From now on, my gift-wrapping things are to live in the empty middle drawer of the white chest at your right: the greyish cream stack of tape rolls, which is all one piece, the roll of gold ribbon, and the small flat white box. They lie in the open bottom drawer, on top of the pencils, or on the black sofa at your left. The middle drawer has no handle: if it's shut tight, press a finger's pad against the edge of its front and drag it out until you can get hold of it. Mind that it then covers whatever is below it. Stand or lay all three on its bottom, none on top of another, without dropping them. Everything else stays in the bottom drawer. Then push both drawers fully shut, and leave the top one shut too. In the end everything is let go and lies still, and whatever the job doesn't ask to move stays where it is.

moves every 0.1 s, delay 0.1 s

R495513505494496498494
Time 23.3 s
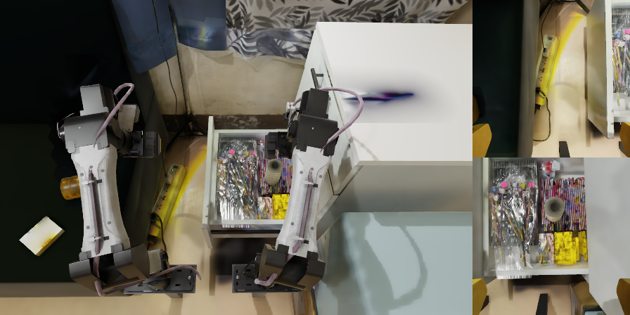C556 R542652357501588547600499500094 L438651357499588548600499503094

R490525511488491496494
R486546522478484492500
R487560530472480489500
R493566538471477487500
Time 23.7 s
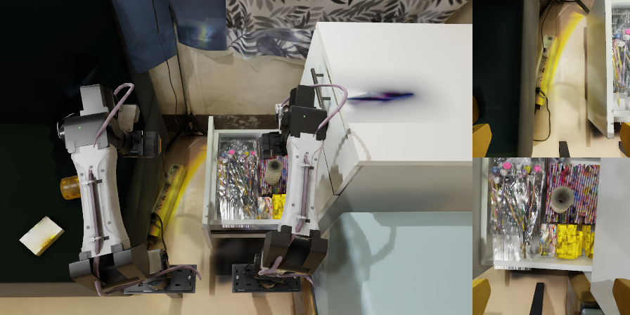C556 R537662362499595532599497512088 L438651357499588548600499503094

R500564542474475487500
R506556547480473488500
R508553549484472490500
R509553549486470491500
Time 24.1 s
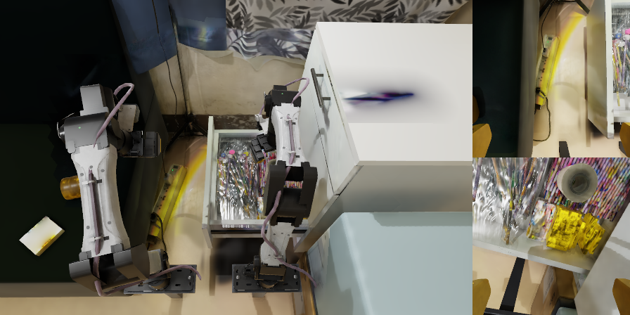C556 R536690377507600497591495541088 L438651357499588548600499503094

R509555549487468492500
R508550541489469493500
R508545534490470494500
R507531524493475496500
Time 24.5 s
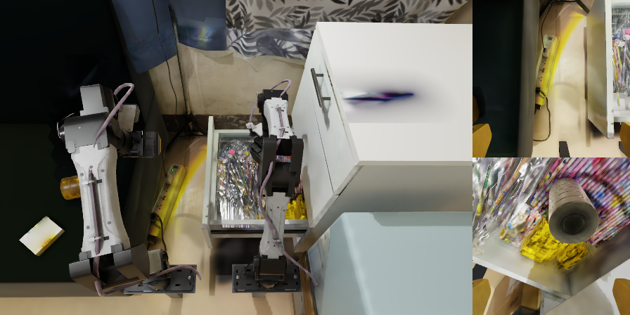C556 R538708388514598484577500563088 L438651357499588548600499503094

R506520518495480497500
R504508513498487498500
R502501511501492498500
R500498509501495498500
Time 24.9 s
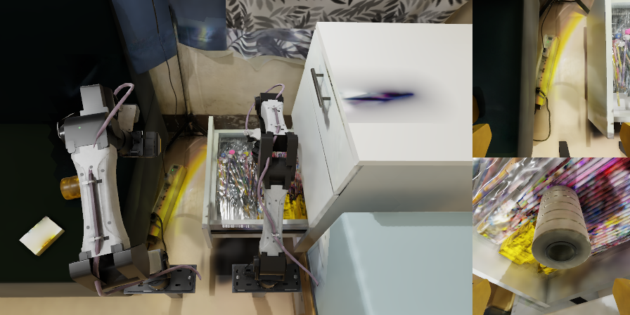C556 R540716392519596480565503576088 L438651357499588548600499503094

R500498508502497499500
R499498507
R499499506
R499499506
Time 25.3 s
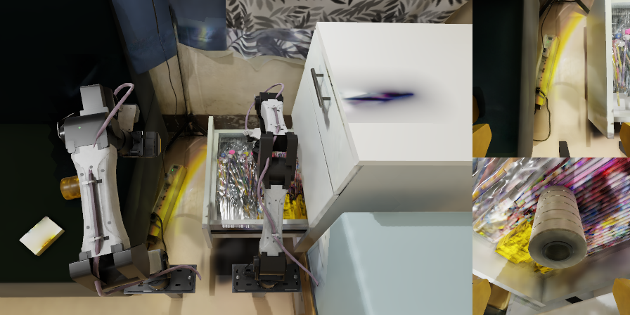C556 R540715393520596481563503578088 L438651357499588548600499503094

R499500504
R500501502
hold
hold
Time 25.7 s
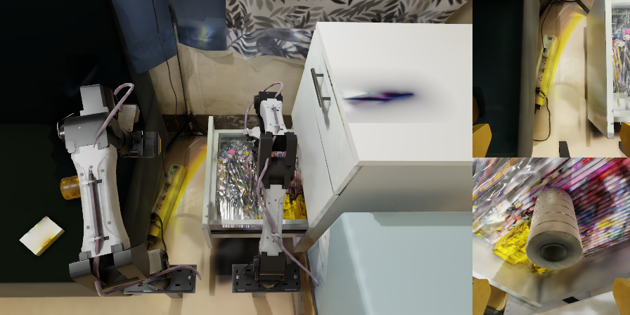C556 R540715394521596481562502578088 L438651357499588548600499503094

hold
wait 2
R505510498
R509520495
R511532489
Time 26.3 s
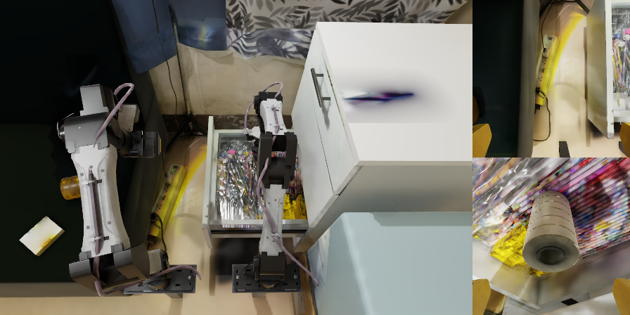C556 R540718395521597484562500579088 L438651357499588548600499503094

R512535484496500499500
R513532485497501499500
R512530486497501500500
R510526486497501500500
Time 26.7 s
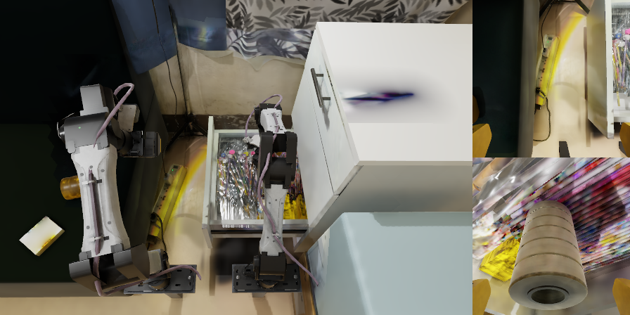C556 R542729393521596484561500579088 L438651357499588548600499503094

R508524487497501500500
R506518487496501500500
R506512488496501501500
R506508489497501501495
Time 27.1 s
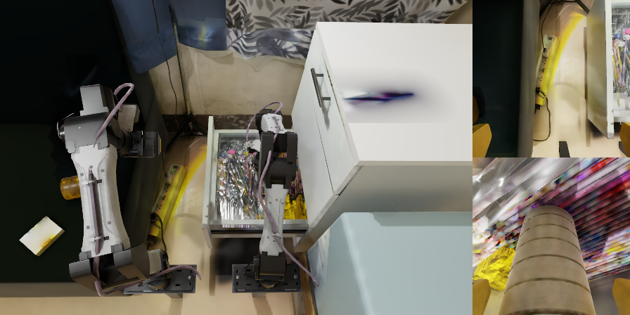C556 R543734392521596484561500579088 L438651357499588548600499503094

R505506490497502500495
R504506490497502500491
R504505491497502500491
R504505492498501500491
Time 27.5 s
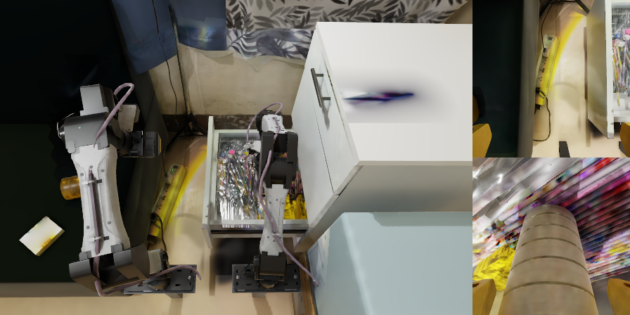C556 R543734391521596483561501579076 L438651357499588548600499503094

R503503495499501500491
R501505498499501500491
R500507501500500500491
R499507500500500501491
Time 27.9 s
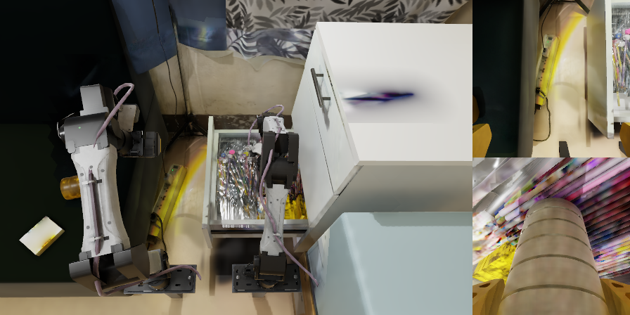C556 R544736390522596481562501579064 L438651357499588548600499503094

R498506499500500501491
R498506499499500501491
R498506498499500501495
R498506499499500501495
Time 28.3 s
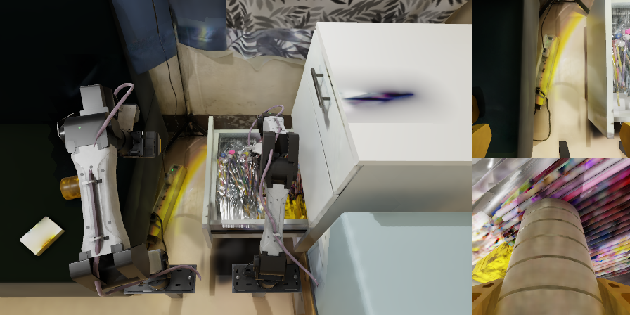C556 R545736390522596482562501579062 L438651357499588548600499503094

R498506499499500501495
R498506499499500501506
R498506499
R498506498
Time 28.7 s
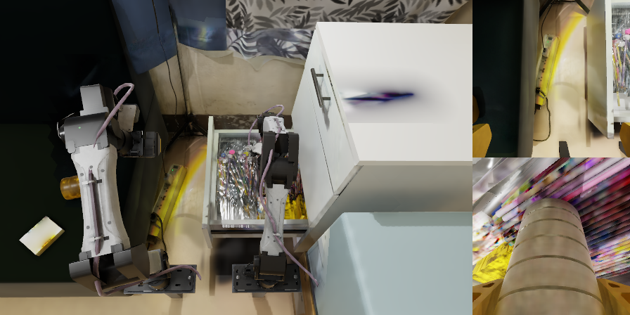C556 R545736390522596482562501579062 L438651357499588548600499503094

R498493499
R497480500
R499460502501496497500
R501440507504491494500
R502416515511487494500
R503395517517484494500
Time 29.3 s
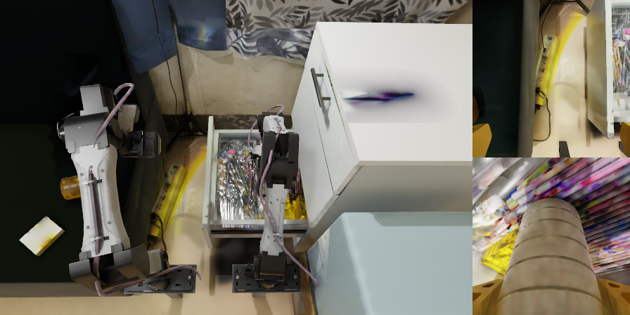C556 R545731386524594474559508581062 L438651357499588548600499503094

R500379517523483496500
R497376513525482498500
R493381505524482499500 L516504501502506499500
R491388498523481499500 L532508502503511498500
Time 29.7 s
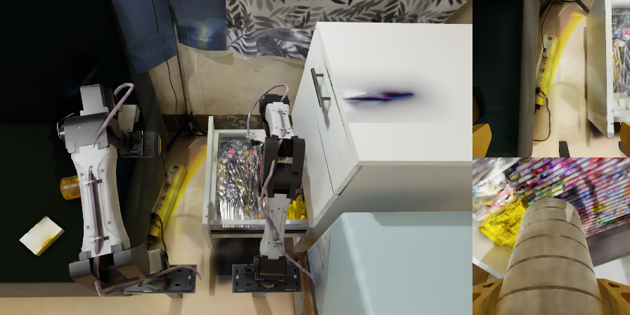C556 R545701388526596494546493588062 L438652357499588548600499503094

R488391493524481499500 L558514502505520496500
R486390488526481498500 L575514499508526493500
R486389484528481498500 L585515496510529491500
R486388479529481497500 L587517493509530489500
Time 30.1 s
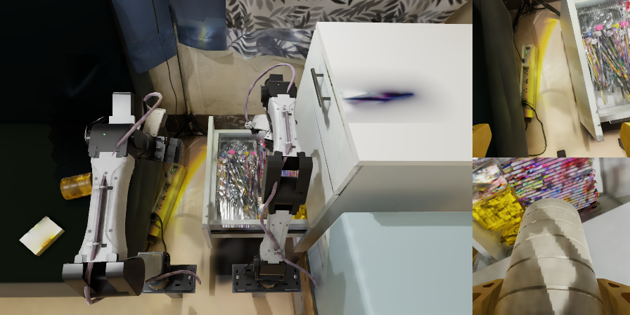C556 R543679386526596513533479592062 L456657359513584552598498479094

R490391475529482496500 L588518489508530489500
R492394472530483496500 L587518487507529488500
R496405471528486496500 L587516483508529488500
R498414470526488495500 L585515480508528488500
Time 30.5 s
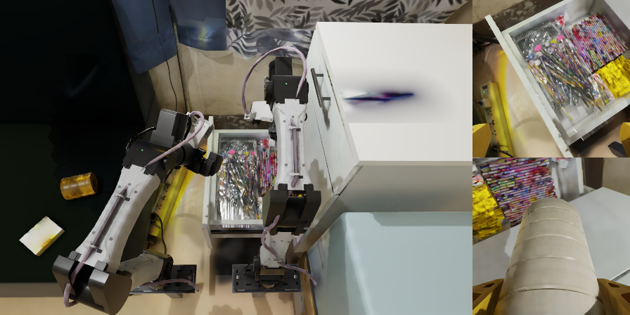C556 R541652381525588540517456588062 L485664359539575553584494446094

R499431474521491496500 L584515475509527487500
R501443477517494497500 L583515473509526487500
R501457482513496498500 L581518469509525488500
R500466484511498499500 L581520468510524489500
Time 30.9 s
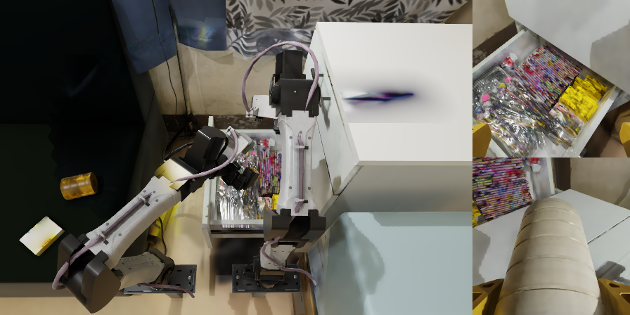C556 R541638377523581554508443582062 L515667355565558548562494422094

R499469484510498499500 L578520464511521489500
R499470484510499500500 L575518461511518489500
R499470484510499500500 L563517461508511489500
R499470484510500500500 L552516465505506489500
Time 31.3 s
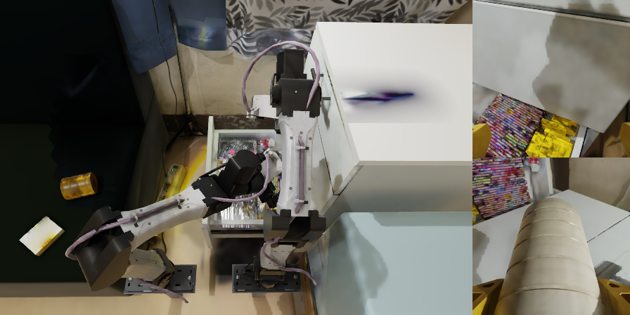C556 R541638377523580555506443582062 L547670342587535535537501407094

R500472485509500500500 L534515474501501492500
R500480489506500500500 L522514481499498494500
R500492495 L509510491498497497500
L503507496498498499500
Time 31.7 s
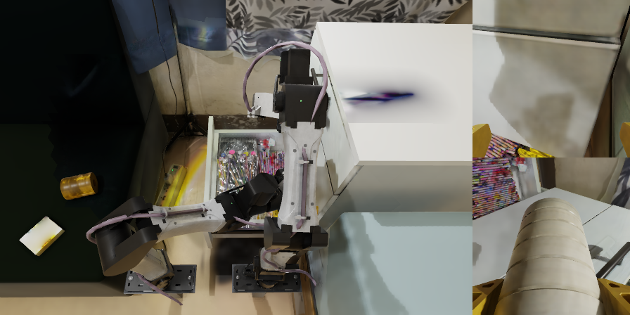C556 R541629373523575563506435576062 L557673334591526534535500406094

R500505503 L500505499
R500505503 L500504498
R500505503 L500504498
R500505503 L500504498
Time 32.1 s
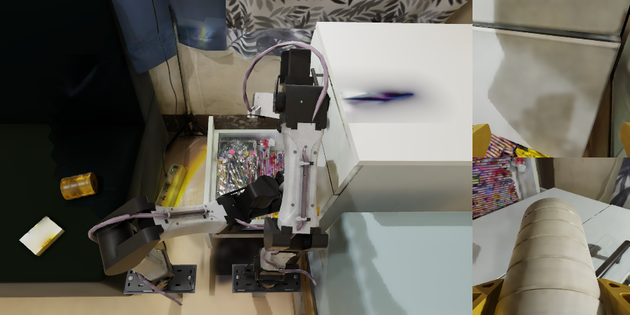C556 R541629372523575562506435576062 L557673335590526535536500407094

R500504503 L501504497
R500504502 L501502498
R500502501
hold
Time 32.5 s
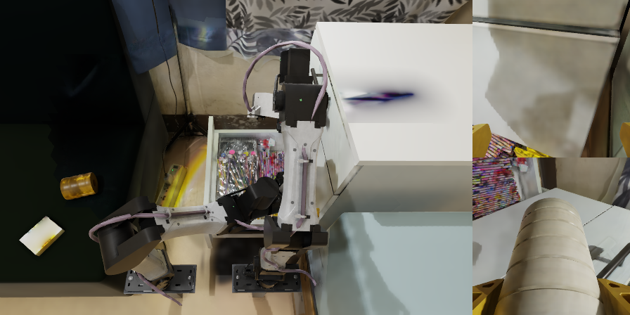C556 R541630373523576561506436577062 L557674334590526535536499407094

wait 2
L511505501
L522511502
L529514503
L531506505
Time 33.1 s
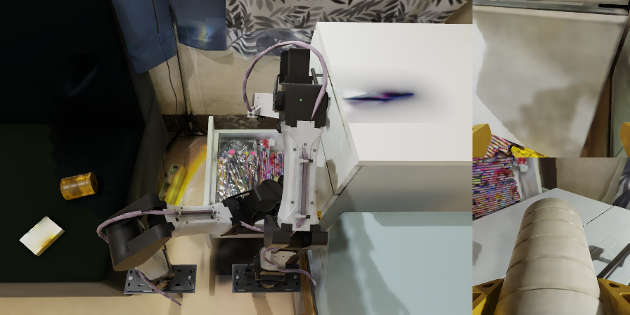C556 R541630373523576561506436577062 L561680334590529534536499407094

L528494506502499496500
L525491505502499496500
L517489504501499497500
L511486504501499497500
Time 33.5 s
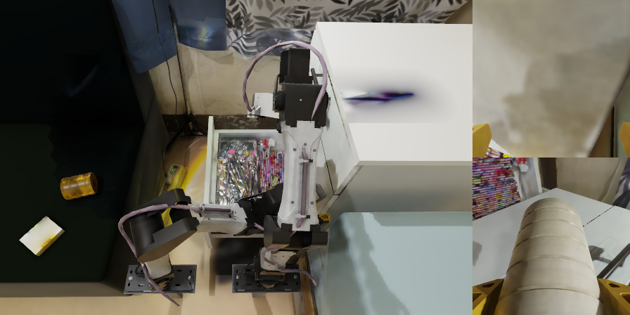C556 R541630373523576561506436577062 L568685334589530534536499407094

L506484508502499496500
L503485511502499497500
L500485517502498497500
L499485521502496497500
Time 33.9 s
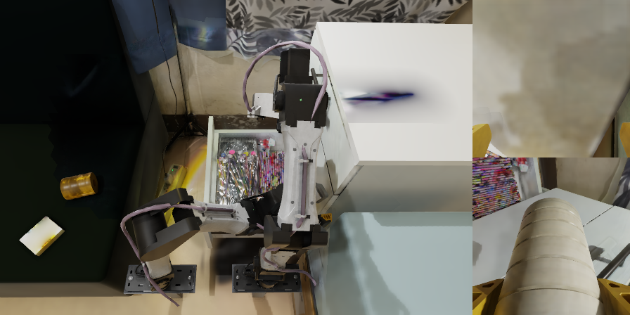C556 R541630373523576561506436577062 L569684335589529534536499407094

L491483535504488497500
L486480546505482497500
L476478560507475496500
L465475577509466496500
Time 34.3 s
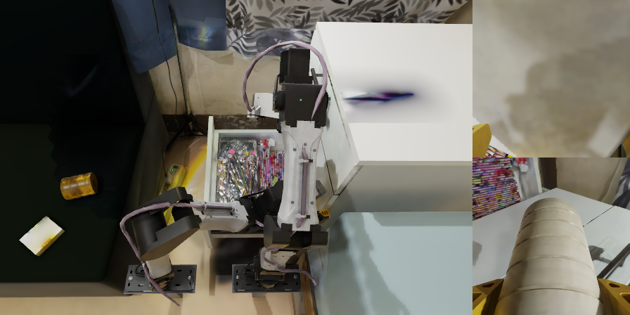C556 R541630373523576561506436577062 L568684338589529536538499408094

L457473586510460496500
L449472595511455496500
L444472593511455496500
L439471591511455496500
L428472589510454497500
L418473586510454497500
L407473583509454498500
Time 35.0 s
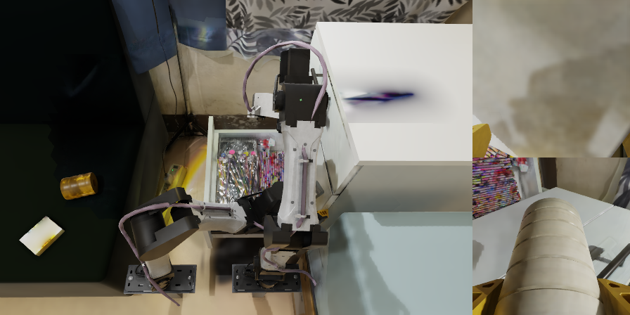C556 R541630373523576561506436577062 L565684338588527538539500408094

L402473580509454498500
L401473577509454498500
L401473575510454499500
L401473573510454499500
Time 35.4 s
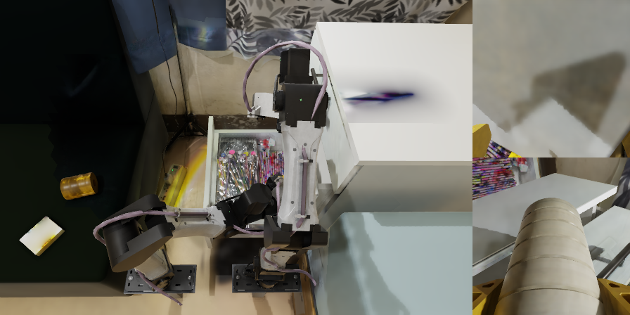C556 R541630373523576561506436577062 L549684337586528542544499410094

L401473570511454498500
L402472568511454498500
L403471565511455498500
L404470563511455498500
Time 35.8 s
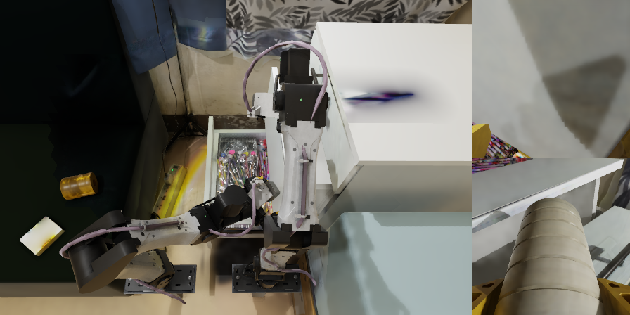C556 R541630373523576561506436577062 L533684337584529546548499412094

L404469561512456497500
L405468559513456498500
L405467556513457499500
L406466555513457500500
